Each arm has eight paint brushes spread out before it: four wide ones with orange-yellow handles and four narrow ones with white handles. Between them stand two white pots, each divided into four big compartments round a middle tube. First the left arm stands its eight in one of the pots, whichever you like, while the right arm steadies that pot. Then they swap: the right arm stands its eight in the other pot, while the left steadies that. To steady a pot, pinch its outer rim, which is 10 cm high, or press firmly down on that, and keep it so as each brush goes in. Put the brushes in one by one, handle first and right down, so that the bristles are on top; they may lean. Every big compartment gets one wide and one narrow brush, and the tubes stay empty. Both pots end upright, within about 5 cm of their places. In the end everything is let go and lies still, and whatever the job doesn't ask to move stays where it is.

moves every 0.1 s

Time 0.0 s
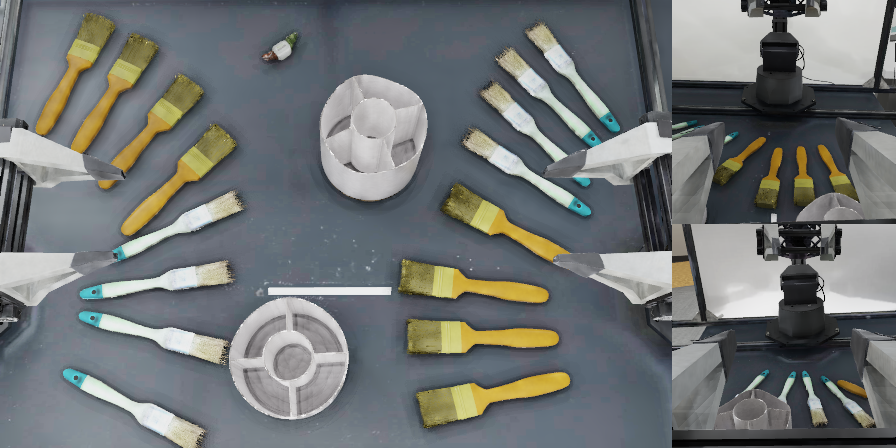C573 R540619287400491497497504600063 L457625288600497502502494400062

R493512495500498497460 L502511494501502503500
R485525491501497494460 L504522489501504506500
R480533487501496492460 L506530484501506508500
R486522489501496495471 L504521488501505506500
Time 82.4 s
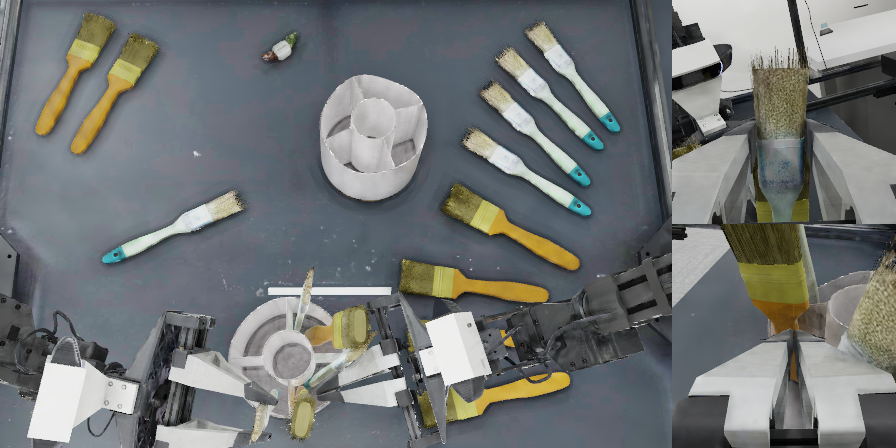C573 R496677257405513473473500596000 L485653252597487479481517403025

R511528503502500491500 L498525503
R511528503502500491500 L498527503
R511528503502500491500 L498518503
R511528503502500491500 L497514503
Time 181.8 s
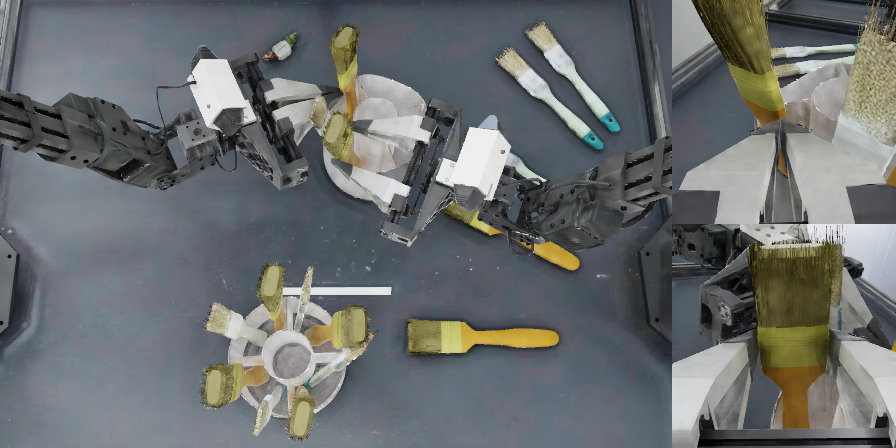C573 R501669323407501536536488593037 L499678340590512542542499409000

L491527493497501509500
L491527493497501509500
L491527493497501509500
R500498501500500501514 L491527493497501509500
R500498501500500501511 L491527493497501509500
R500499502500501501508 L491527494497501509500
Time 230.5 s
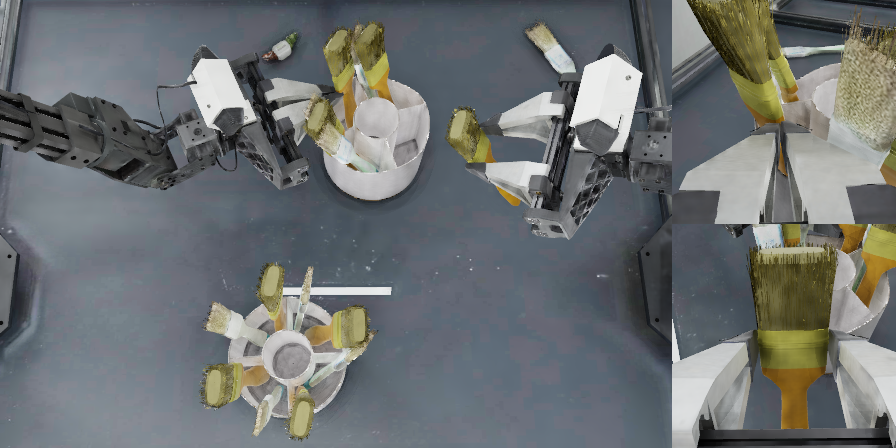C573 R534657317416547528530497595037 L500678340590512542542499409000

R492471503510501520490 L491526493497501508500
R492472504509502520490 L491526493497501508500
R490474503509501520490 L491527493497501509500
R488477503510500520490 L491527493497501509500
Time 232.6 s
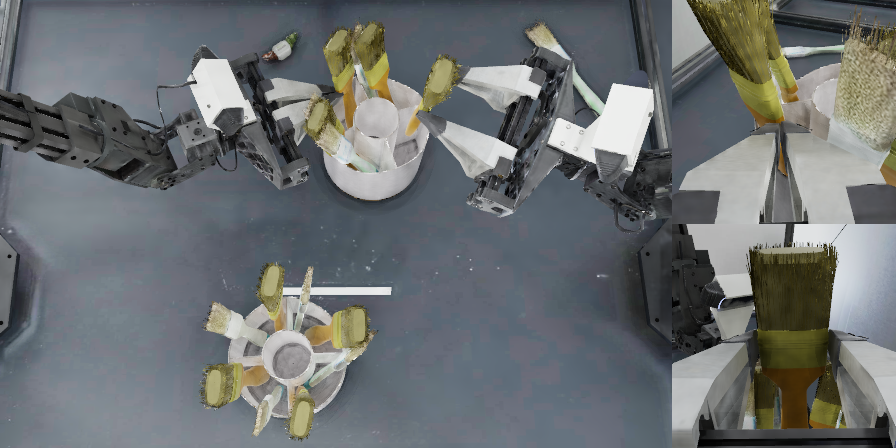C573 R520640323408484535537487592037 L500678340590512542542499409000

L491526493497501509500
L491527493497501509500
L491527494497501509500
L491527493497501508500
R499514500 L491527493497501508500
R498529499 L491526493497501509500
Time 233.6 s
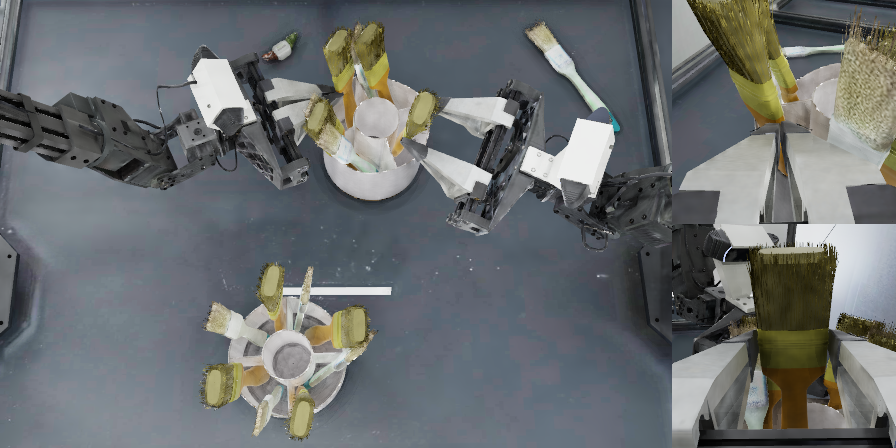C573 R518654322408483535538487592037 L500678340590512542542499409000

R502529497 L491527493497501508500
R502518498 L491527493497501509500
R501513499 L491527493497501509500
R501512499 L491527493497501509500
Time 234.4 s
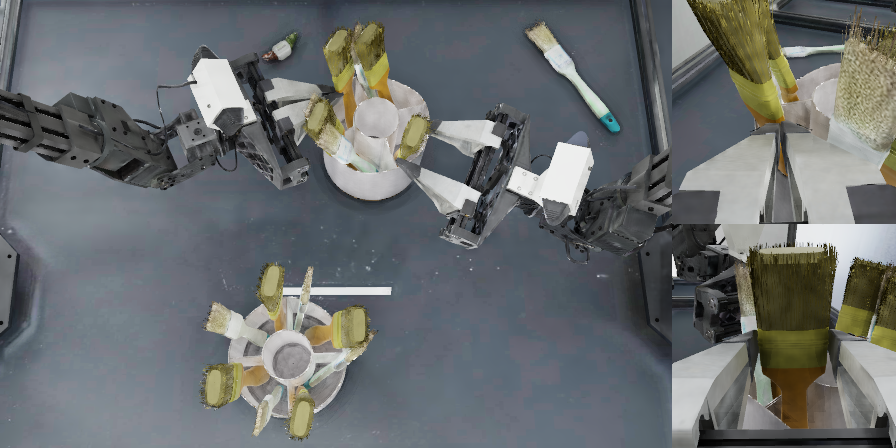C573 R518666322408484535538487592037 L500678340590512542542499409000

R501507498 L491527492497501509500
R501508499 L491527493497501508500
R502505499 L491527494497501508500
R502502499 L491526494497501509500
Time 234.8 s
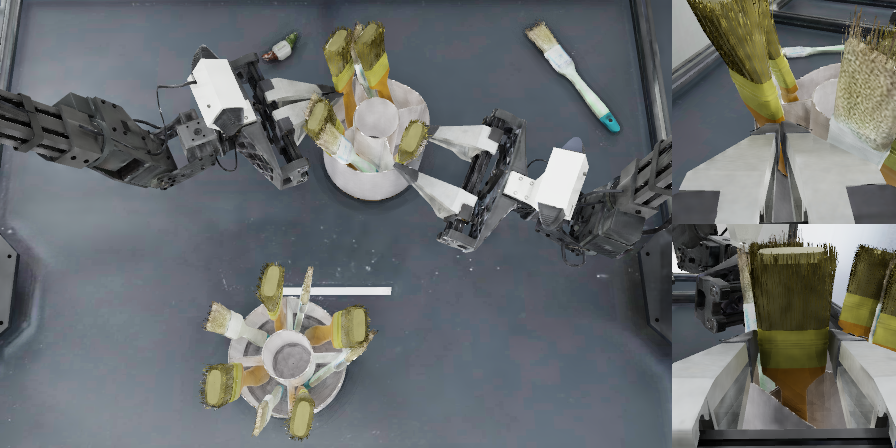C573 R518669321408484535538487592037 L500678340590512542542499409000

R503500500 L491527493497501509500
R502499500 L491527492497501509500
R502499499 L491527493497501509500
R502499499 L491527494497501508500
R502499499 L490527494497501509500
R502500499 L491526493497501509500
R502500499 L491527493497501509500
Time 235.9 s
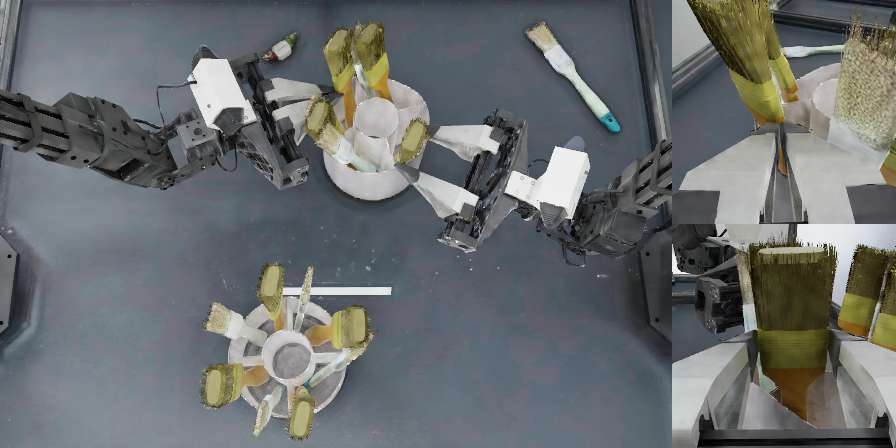C573 R518668321408484536538488592037 L500678340590512542542499409000

L491527493497501509500
L491527493497501508500
R500500500501500500514 L491527493497501509500
R500500500501500500511 L491527493497501509500
R500500500501500500509 L491527493497501509500
L491527493497501509500
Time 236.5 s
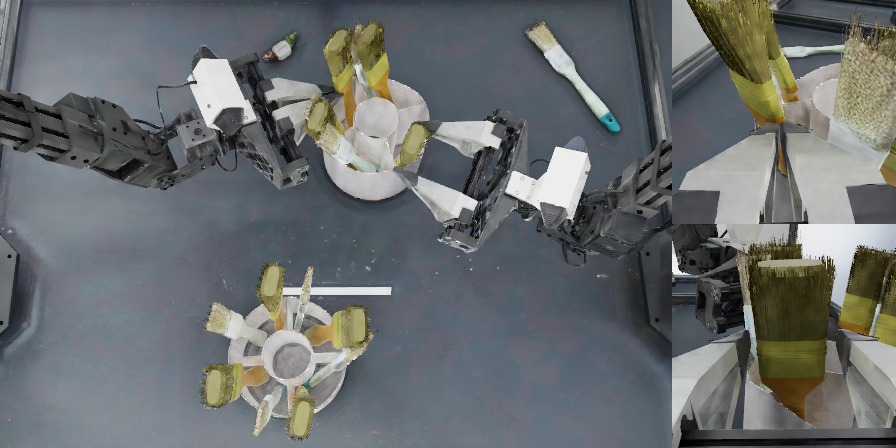C573 R518668321408484535537488592047 L500678340590512542542499409000

L491527493497501509500
L491527493497501509500
R514498496499500497500 L491527493497501509500
R526495490499500496500 L491527493497501509500
R530492489497499489500 L491527493497501508500
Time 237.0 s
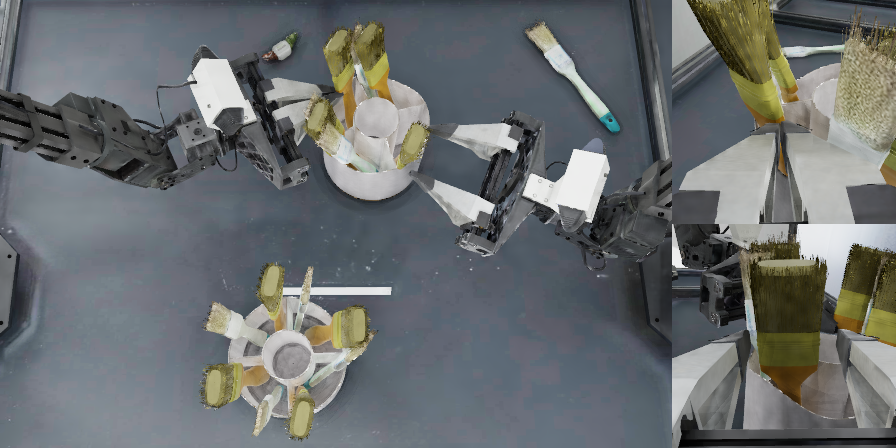C573 R523667319407487535537487592047 L500678340590512542542499409000

R527492489495499482500 L490527494497501509500
R525496496493500478500 L491527493497501509500
R524502501492502477500 L491527493497501508500
R524508510491504478500 L491527492497501509500
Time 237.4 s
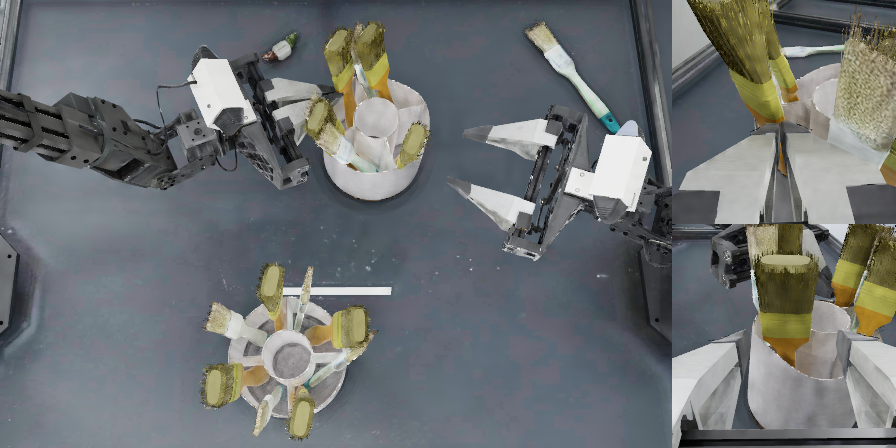C573 R532664317407513535533485593047 L500678340590512542542499409000

R524512516491506478500 L491526493497501509500
R523515521490508478500 L491527494497501509500
R521515522490509479500 L491527494497501508500
R518512524489510481500 L491527493497501508500
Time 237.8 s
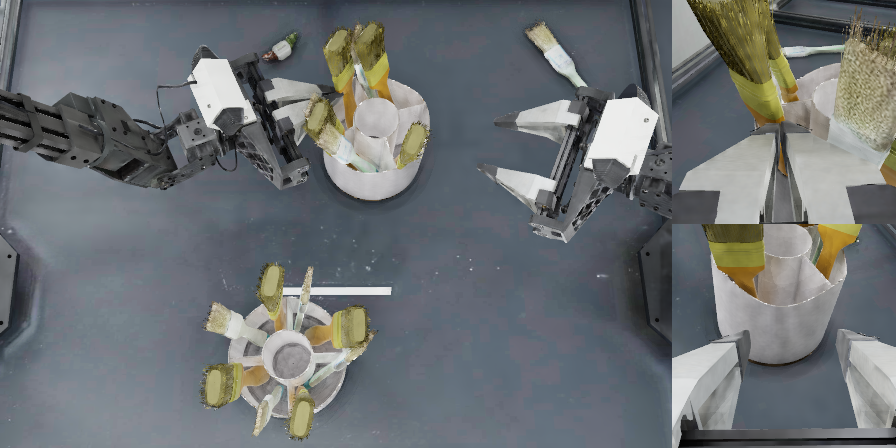C573 R541669323417540540537486592047 L500678340590512542542499409000

R517510526488511482500 L491527492497501509500
R516509526488511483500 L491527493497501509500
R516509526487512484500 L490528494497501509500
R516508526486512485500 L491527493497501509500
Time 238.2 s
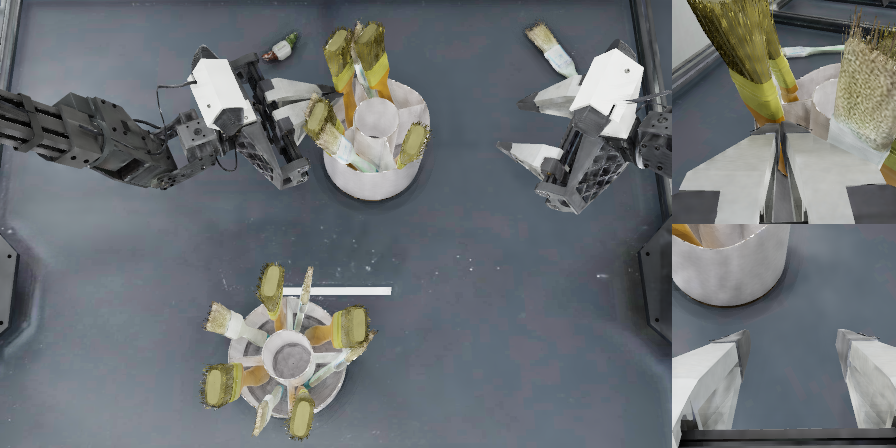C573 R548674331434562541546490588047 L500678340590512542542499409000

R516508526486513485500 L491527492497501509500
R516508526487513484500 L491526492497501509500
R516508527489511483500 L491526494497501509500
R517508528488511484500 L491527494497501509500
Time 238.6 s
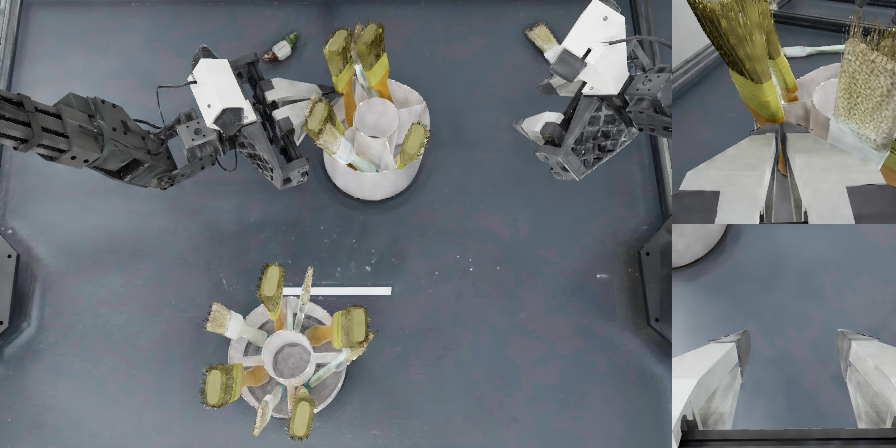C573 R555678338454580538556494582047 L500678340590512542542499409000

R518508528486512486500 L491527493497501509500
R517508527485512486500 L491527493497501508500
R517508526484512487500 L491527493497501509500
R516507526484512487500 L491527493497501509500
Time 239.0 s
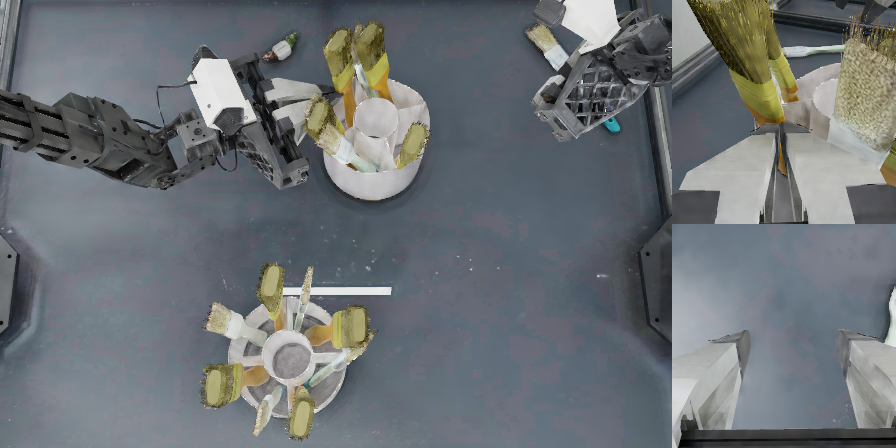C573 R562682346474593527566497575047 L500678340590512542542499409000

R517508526484512487500 L491527493497501509500
R518508526484512487500 L490527494497501508500
R518508527484512488500 L491527493497501509500
R518508527484512488500 L491527493497501509500
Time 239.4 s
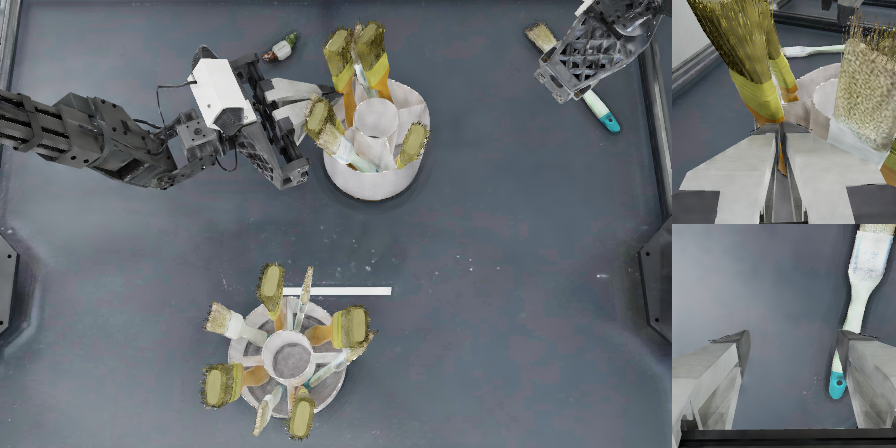C573 R569686353492599510575499566047 L500678340590512542542499409000

R519508527484512488500 L491527492497501509500
R517510526485511489500 L491527493497501509500
R513511525487510491500 L490527494497501509500
R510510522489508493500 L490527494497501509500
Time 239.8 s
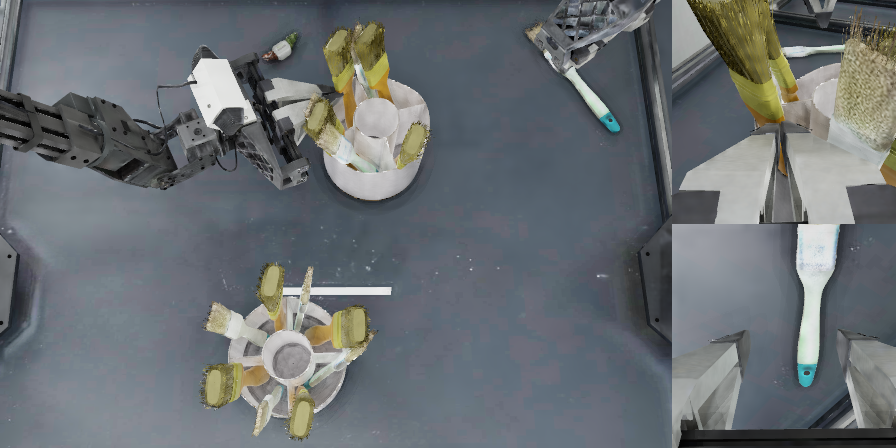C573 R575690361506600492582499557047 L500678340590512542542499409000

R505505516493505496500 L491527493497501509500
R501505512497503498500 L491527493497501509500
R498506511 L491527493497501509500
R498507511 L491527493497501509500
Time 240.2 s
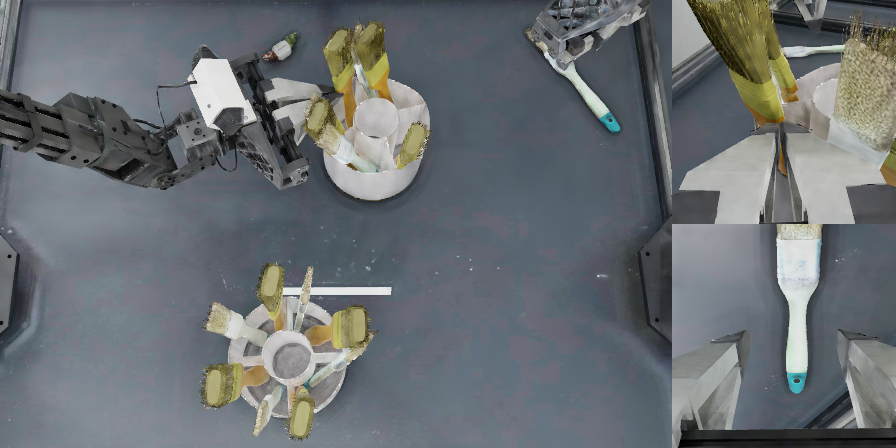C573 R576693363509599487583500556047 L500678340590512542542499409000

R498505511 L491527493497501509500
R497505511500502500500 L491527493497501509500
R498505511 L491527493497501509500
R497505511 L491527493497501509500
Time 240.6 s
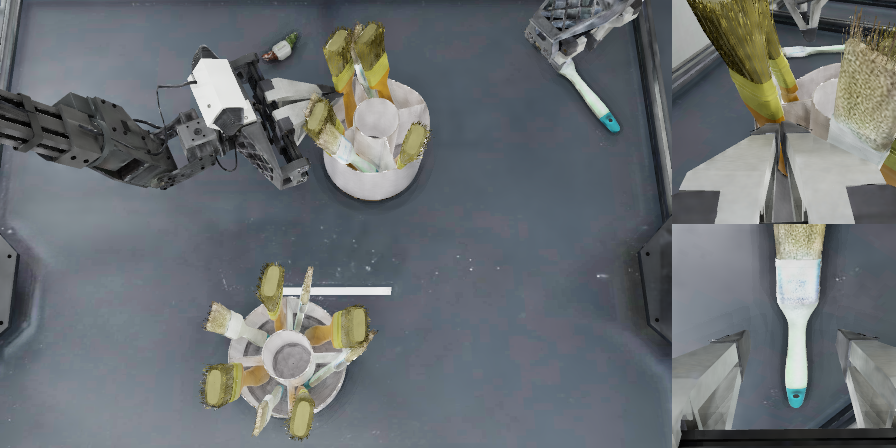C573 R575696364510599486583500556047 L500678340590512542542499409000

R498503510 L491527493497501509500
R499500509 L491527493497501509500
R499498508 L491527493497501509500
R499497507 L491527493497501509500
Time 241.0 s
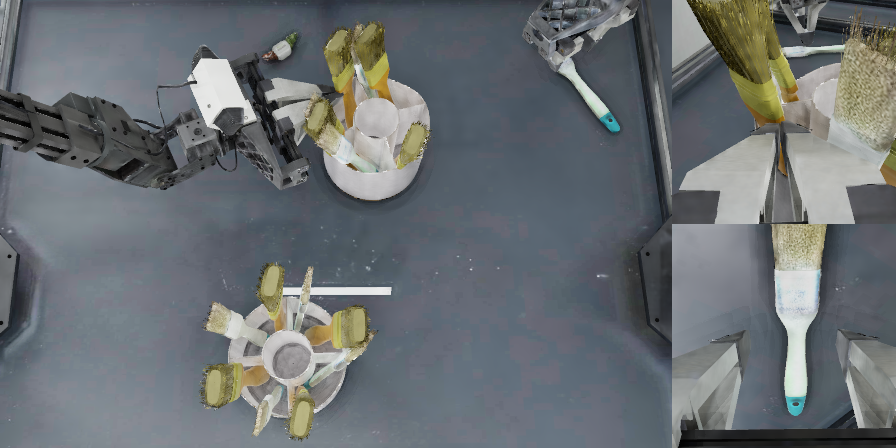C573 R575697365510599486583500556047 L500678340590512542542499409000

R499498507 L491527493497501509500
R499498507 L491527493497501509500
R500497505 L491527493497501509500
R500498502 L491527493497501509500
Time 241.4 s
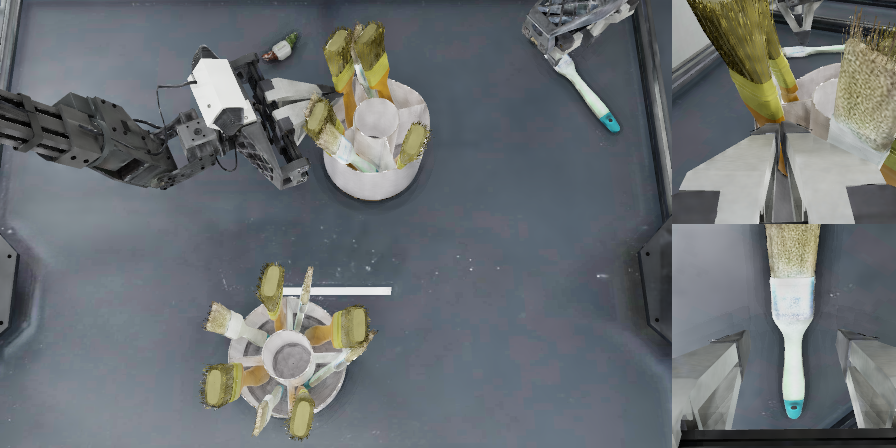C573 R575697366509599487584500555047 L500678340590512542542499409000

R500499501 L491527493497501509500
L490527494497501509500
L491527493497501509500
R498509503 L491527493497501509500
R496518506 L491527492497501509500
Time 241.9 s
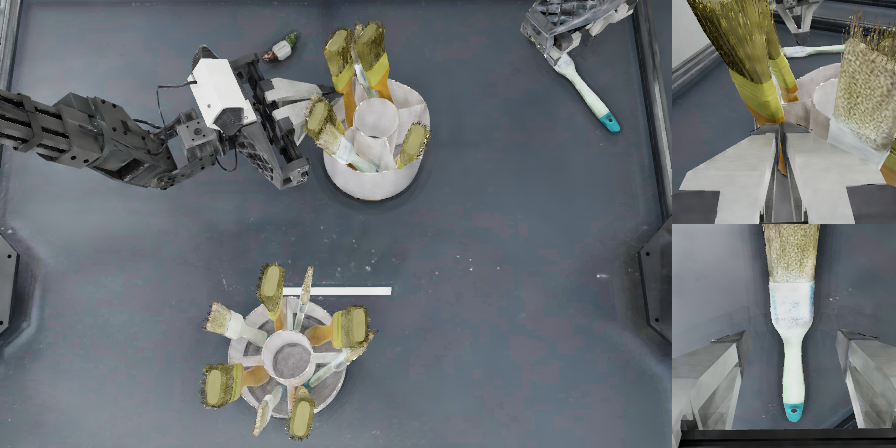C573 R575699367509599487584500554047 L500678340590512542542499409000

R496519506 L491527493497501509500
R497514505 L491527493497501509500
R498509503 L491527493497501509500
R498507502 L491527493497501509500
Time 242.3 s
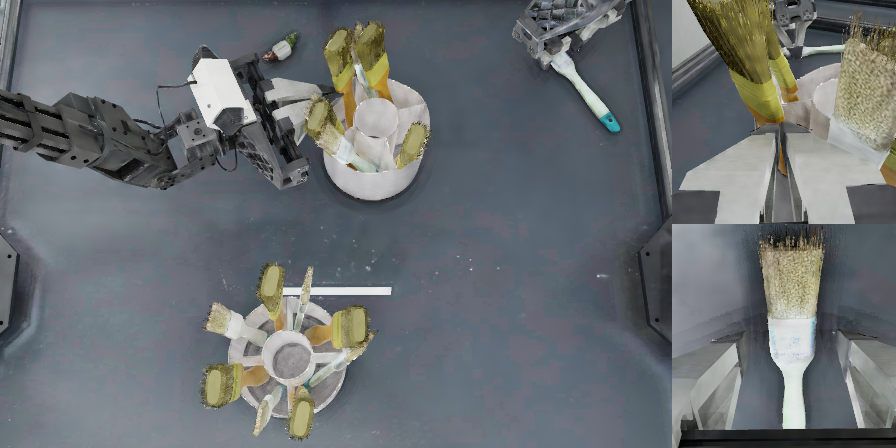C573 R574703368509599487584500554047 L500678340590512542542499409000

R498505502 L491527493497501509500
R498505502 L490527494497501509500
R499503501500500500460 L491527493497501509500
R499502501500500500460 L491527493497501509500
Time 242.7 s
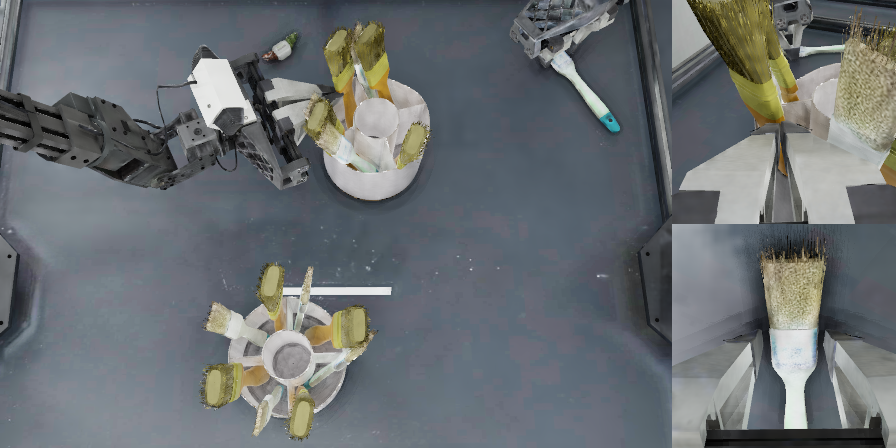C573 R573704369509599486584500554029 L500678340590512542542499409000

R500502500500500500467 L491527492497501509500
R501502500500500500476 L491527493497501509500
R501502500500500500476 L490527494497501509500
R500502500500499500476 L491527493497501509500
R497482497507499502490 L491527493497501509500
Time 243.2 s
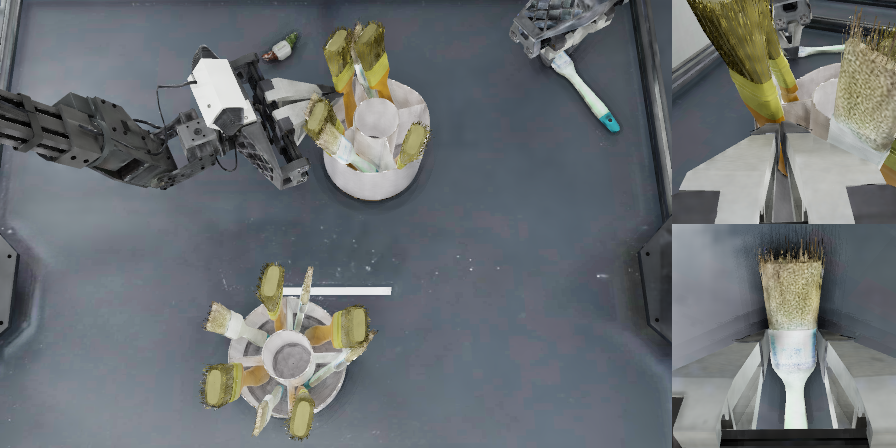C573 R573704369508599487584500554025 L500678340590512542542499409000

R494462495513498505490 L491527492497501509500
R488454488518496508490 L491527493497501509500
R483458482520493509490 L490527494497501509500
R480466477519492510490 L491527493497501509500
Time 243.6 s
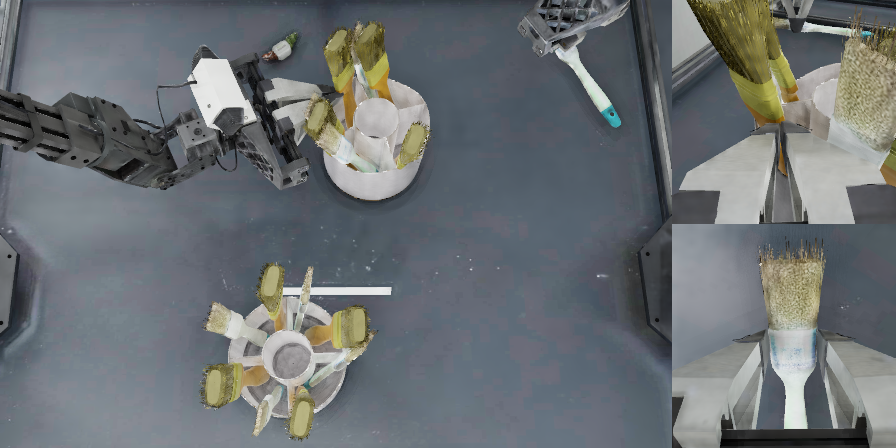C573 R569691366499600508582496556025 L500678340590512542542499409000

R479469476518492511490 L491527493497501509500
R479471476518492512490 L491527492497501509500
R479471476517492512490 L491527493497501509500
R479472475516491513490 L491527493497501509500
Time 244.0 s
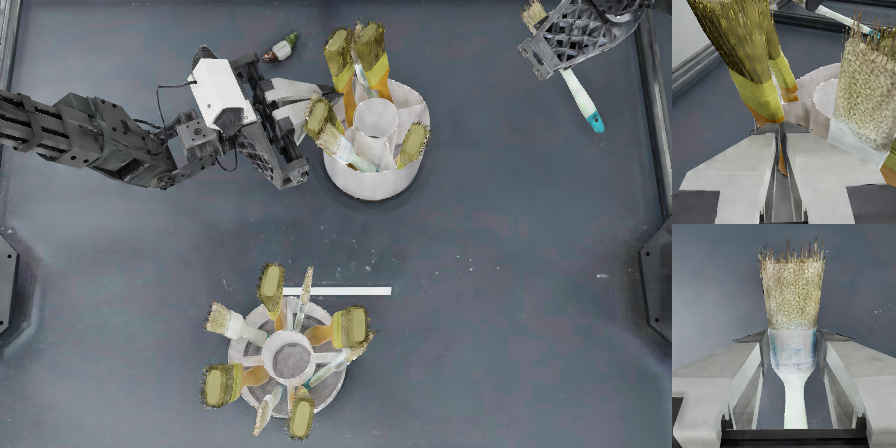C573 R563681360486595527579495562025 L500678340590512542542499409000

R479472475516491514490 L491527493497501509500
R480473476515492515490 L491527493497501509500
R480473476514492515490 L491527493497501509500
R480474476513492516490 L491527493497501509500
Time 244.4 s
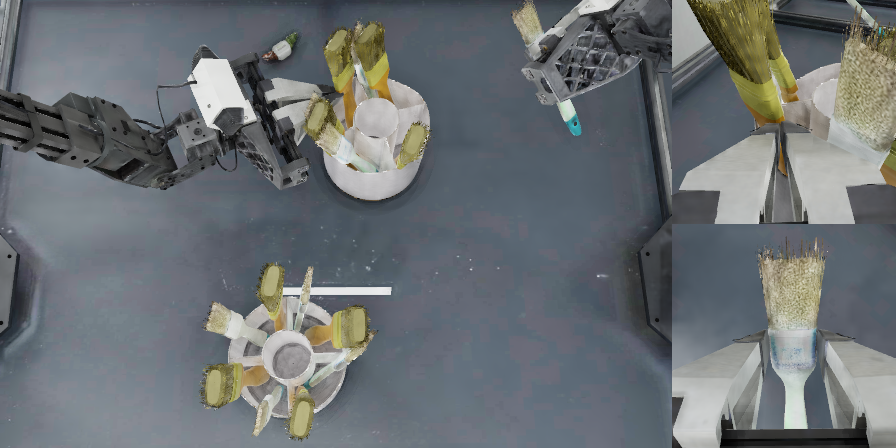C573 R556670353466584542574497567025 L500678340590512542542499409000

R480475476513491516490 L491527493497501509500
R479475476512491516490 L491527493497501509500
R479476475511491516490 L491527493497501509500
R479476476510491517490 L491527493497501509500
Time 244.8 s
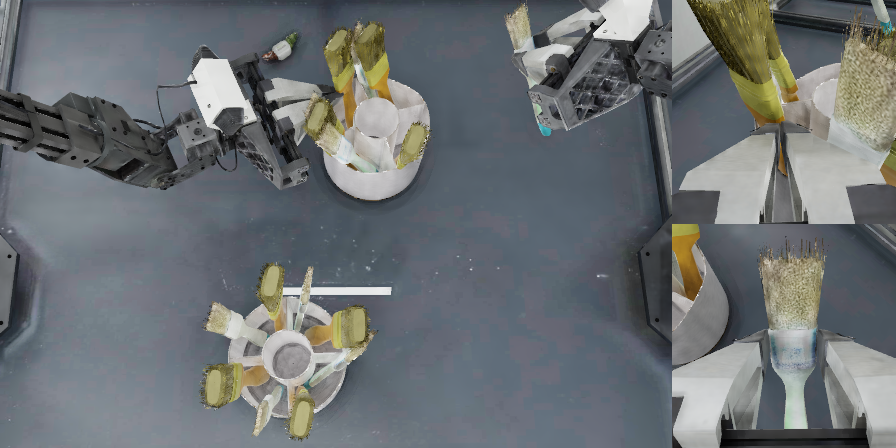C573 R548658344443565550567502574025 L500678340590512542542499409000

R480476476510490517490 L491527493497501509500
R480477476509490517490 L491527493497501509500
R479477476508489518490 L491527493497501509500
R478479478508489518490 L491527493497501509500
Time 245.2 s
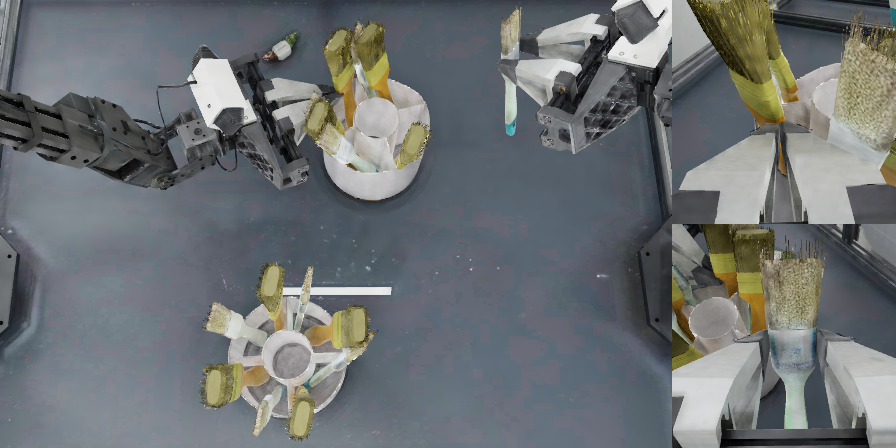C573 R541648337425544549557508582025 L500678340590512542542499409000

R478480481508490518490 L491527493497501509500
R476484484507491518490 L491527493497501509500
R474486487505492519490 L491527493497501509500
R477494493503494515490 L491527493497501509500
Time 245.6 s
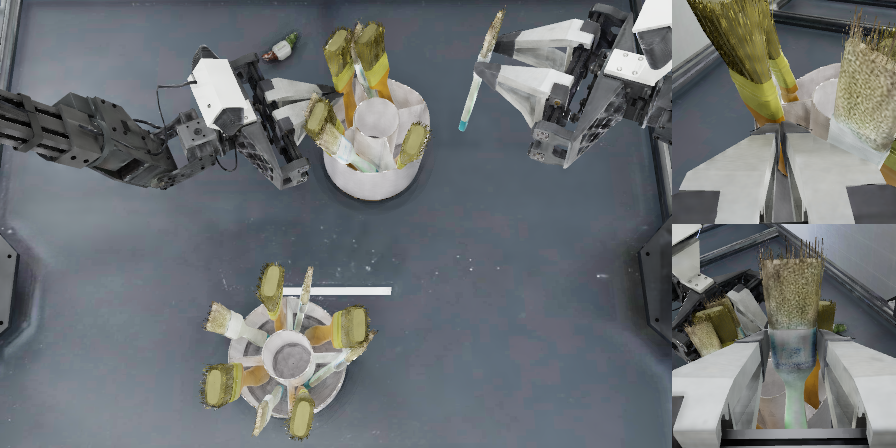C573 R533640332412521543546512588025 L500678340590512542542499409000

R483500498503495509490 L491527493497501509500
R488504500501497506490 L491527493497501509500
R490506501501498504490 L491527493497501509500
R491505501501498504490 L491527493497501509500
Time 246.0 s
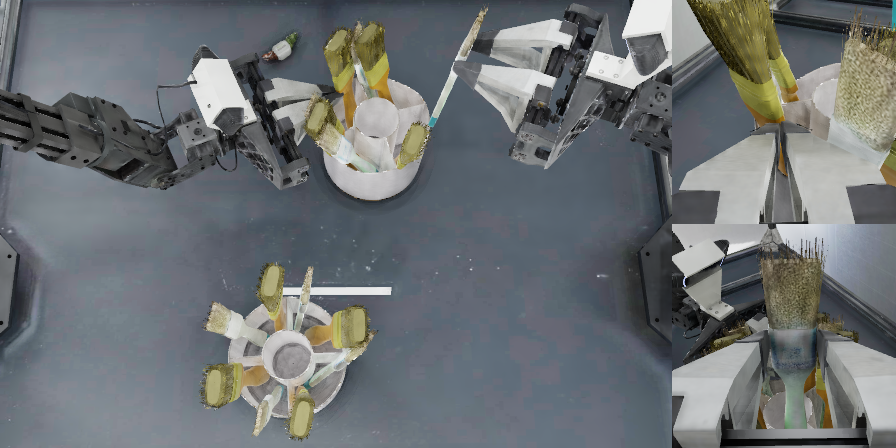C573 R528639332409511540541513590025 L500678340590512542542499409000

R492505502501498504490 L491527493497501509500
R492503502501498504490 L491527493497501509500
R494504502501499503490 L491527493497501509500
R496503501 L491527493497501509500
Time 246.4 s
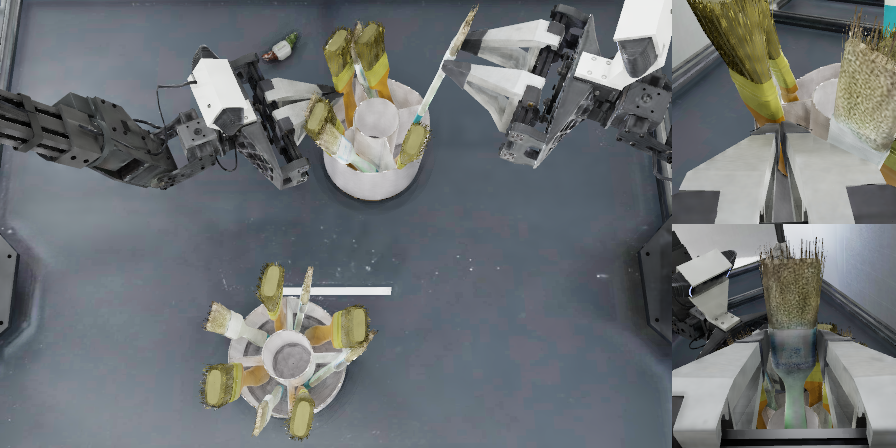C573 R526639333408507538539514591025 L500678340590512542542499409000

R498502501 L491527493497501509500
R499503501 L491527493497501509500
R499503501 L491527493497501509500
R499503500 L491527493497501509500
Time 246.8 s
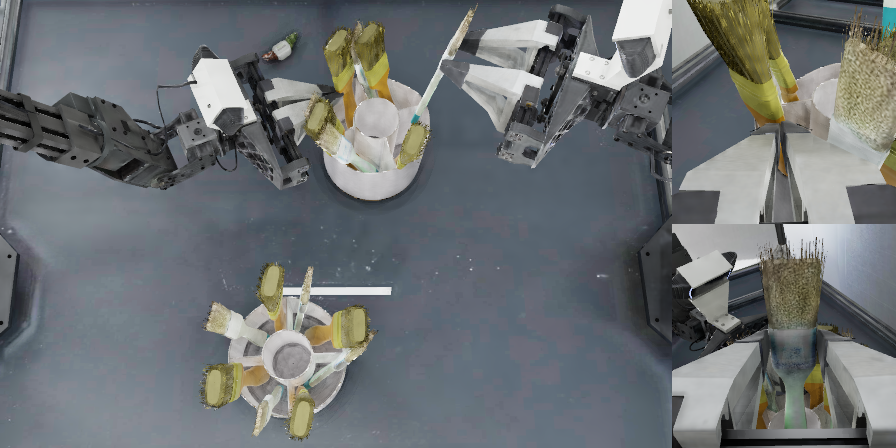C573 R525639333408506538538514591025 L500678340590512542542499409000

L491527493497501509500
L491527493497501509500
L491527493497501509500
R499515501 L491527493497501509500
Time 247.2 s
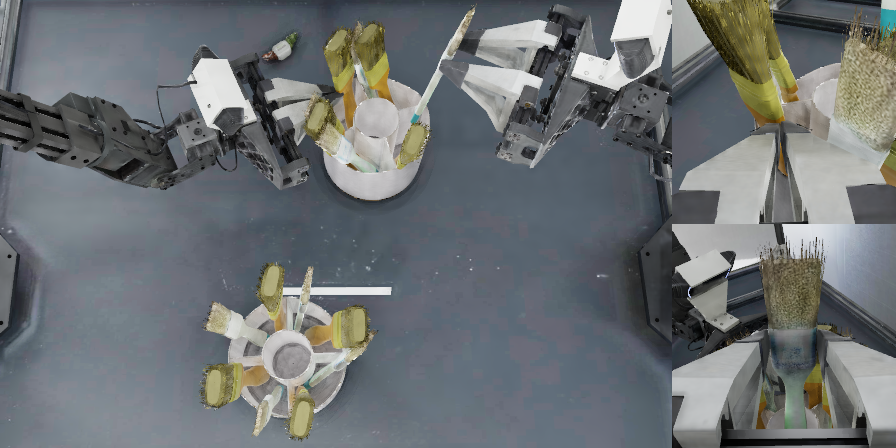C573 R525640333408506538538514591025 L500678340590512542542499409000

R499530501 L491527493497501509500
R500541501 L491527493497501509500
R501544501 L491527493497501509500
R503530501 L491527493497501509500
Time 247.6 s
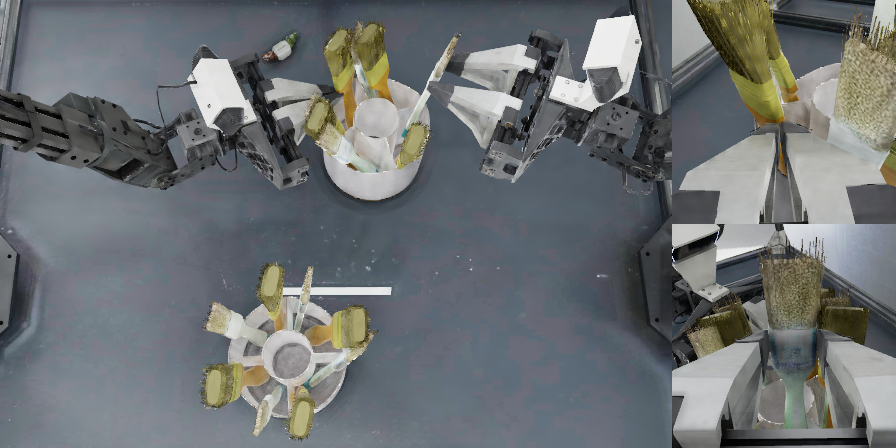C573 R524652334408505538538514591025 L500678340590512542542499409000

R503526501 L491527493497501509500
R503526501 L491527493497501509500
R503527500 L491527493497501509500
R503518499 L491527493497501509500
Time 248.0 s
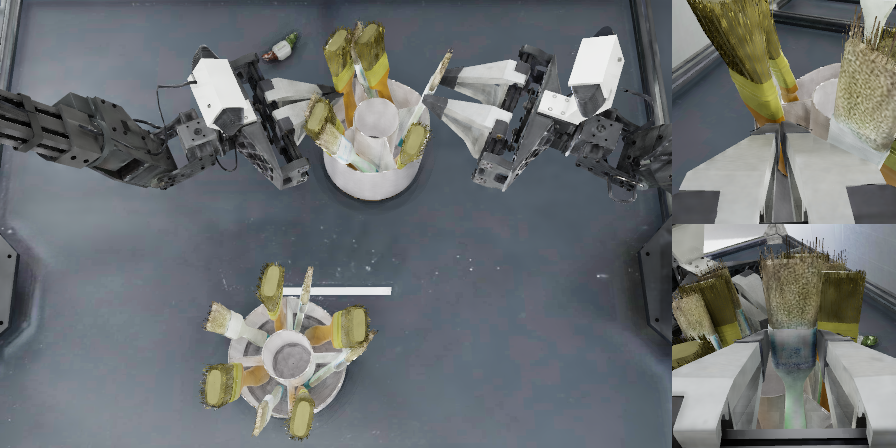C573 R524660334408505538538514591025 L500678340590512542542499409000

R503516499 L491527493497501509500
R503516499 L491527493497501509500
R503515500 L491527493497501509500
R503513499 L491527493497501509500
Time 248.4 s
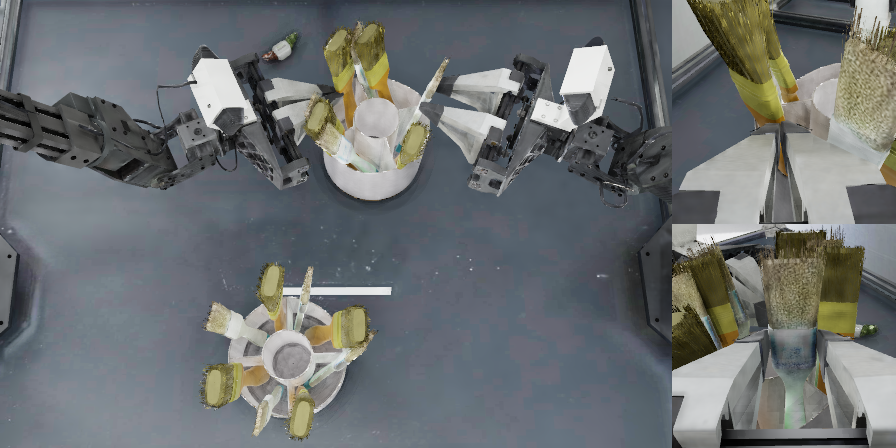C573 R524665335408505538538514591025 L500678340590512542542499409000

R503511499 L491527493497501509500
R503509499 L491527493497501509500
R503509499 L491527493497501509500
R503509499 L491527493497501509500
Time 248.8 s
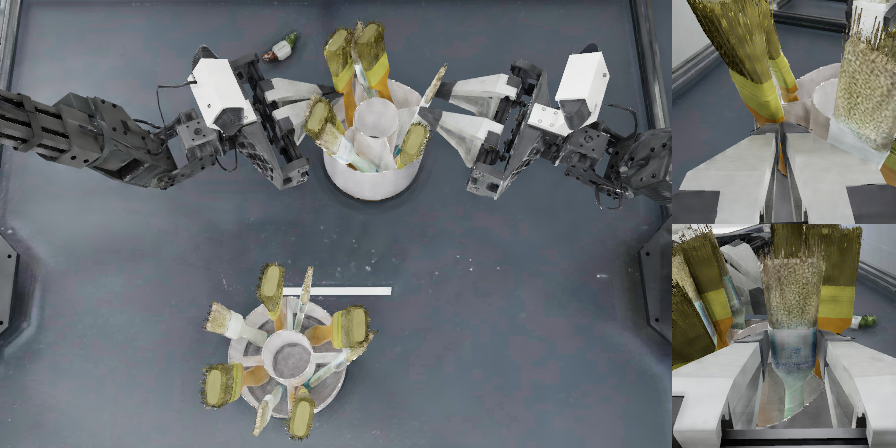C573 R524668335408506538538514591025 L500678340590512542542499409000

R502507499 L491527493497501509500
R502503498 L491527493497501509500
R502501498 L491527493497501509500
R502499498 L491527493497501509500
